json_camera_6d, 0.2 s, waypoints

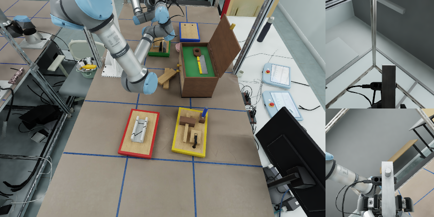R -21 -741 1149, -6 -72 69, 72 45 53, 20. L -12 -781 1169, 35 41 -84, -71 -46 -53, 36. Camera 1006, 1 -57 -82
{"right": {"position": [-0.021, -0.741, 1.149], "rotation": [0.696, -0.526, -0.489, 0.716, 0.454, 0.531], "gripper": 0.020}, "left": {"position": [-0.012, -0.781, 1.169], "rotation": [0.605, -0.785, -0.132, -0.713, -0.461, -0.528], "gripper": 0.036}}

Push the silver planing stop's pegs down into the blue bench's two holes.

{"right": {"position": [-0.022, -0.741, 1.149], "rotation": [0.696, -0.526, -0.489, 0.716, 0.453, 0.532], "gripper": 0.000}, "left": {"position": [-0.011, -0.779, 1.166], "rotation": [0.604, -0.786, -0.131, -0.713, -0.460, -0.529], "gripper": 0.036}}
